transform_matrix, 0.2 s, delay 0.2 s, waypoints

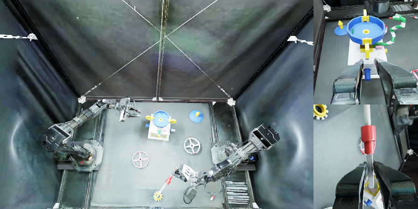R -133 -81 226, 7 74 -67, 37 61 70, 9. L 210 122 249, -13 -92 -38, -99 13 2, 17. Camera -230 48 1236, 46 -3 -89, 0 -100 3
right matrix: -0.927 0.368 0.073 -0.133 0.299 0.607 0.736 -0.081 0.227 0.704 -0.673 0.226; gripper: 0.009
left matrix: -0.028 -0.992 -0.125 0.210 -0.381 0.126 -0.916 0.122 0.924 0.022 -0.381 0.249; gripper: 0.017

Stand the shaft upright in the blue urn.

right matrix: -0.972 0.095 0.213 -0.074 0.226 0.609 0.760 -0.036 -0.057 0.787 -0.614 0.272; gripper: 0.000
left matrix: -0.033 -0.992 -0.123 0.210 -0.381 0.126 -0.916 0.121 0.924 0.017 -0.382 0.249; gripper: 0.016
